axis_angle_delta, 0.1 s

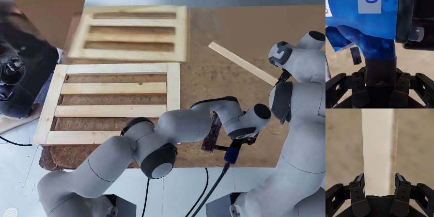R 603 -592 125, 0 0 -100, 73 -68 0, 53. L 323 -344 25, 1 0 -100, -50 -87 0, 37. Camera -43 25 1069, 47 1 -88, -1 -100 -2

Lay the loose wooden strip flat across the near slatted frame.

right position: 0.0 0.0 0.1; rotation: 0.69 0.69 -0.22 0.1; gripper: 1.3
left position: 0.0 0.0 -0.1; rotation: -0.15 0.99 0.05 0.4; gripper: 7.8
